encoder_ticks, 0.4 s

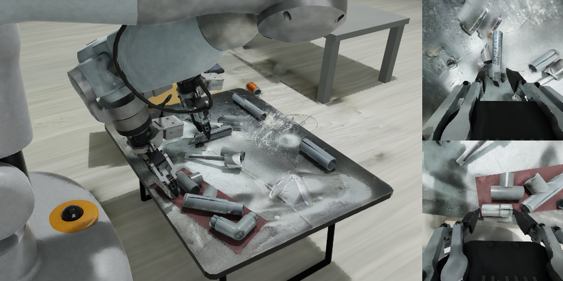R joints 26 70 -97 123 142 23 67, 298 -29 280, 31 2 -95, 7 -100 0, 71. L joints -33 -59 96 -102 -149 5 -52, 468 104 284, 26 -1 -96, -3 -100 0, 40. Camera 28 -651 823, 44 72 -54, 85 -52 0
2345,2842,944,3444,3668,2315,2805,71,1672,1376,3135,891,353,2108,1460,40

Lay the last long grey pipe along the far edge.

2405,2821,995,3516,3718,2312,2853,72,1691,1379,3123,905,367,2116,1461,4
